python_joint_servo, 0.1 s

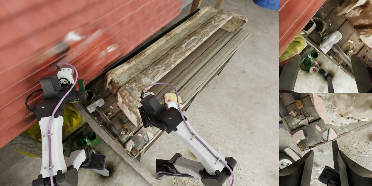R joints 47 66 72 -64 10 18, 186 -78 236, 49 27 -83, 45 -89 -3, 41. L joints 17 58 74 -52 13 8, 273 297 312, 82 1 -57, 3 -100 2, 87. Camera -126 -36 965, 54 2 -84, 7 -100 3
right.servo_j([0.821, 1.153, 1.262, -1.108, 0.172, 0.309])
right.gripper.move(0.041)
left.servo_j([0.297, 1.014, 1.296, -0.905, 0.229, 0.141])
left.gripper.move(0.087)

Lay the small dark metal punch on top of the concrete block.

right.servo_j([0.978, 1.170, 1.204, -0.982, 0.283, 0.418])
right.gripper.move(0.040)
